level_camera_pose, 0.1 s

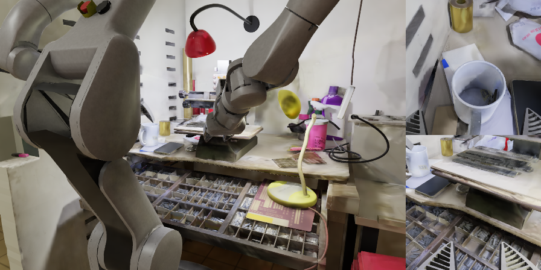R 40 182 808, -13 52 84, 99 0 15, 48. L -280 177 1172, 18 78 60, 96 0 -29, 108. Camera 320, 0 21 98, 100 1 0
R510546452487552584599500515048 L430544543518578560596500471108

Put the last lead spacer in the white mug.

R510546452487552584599500515050 L432540546518579559596500471110
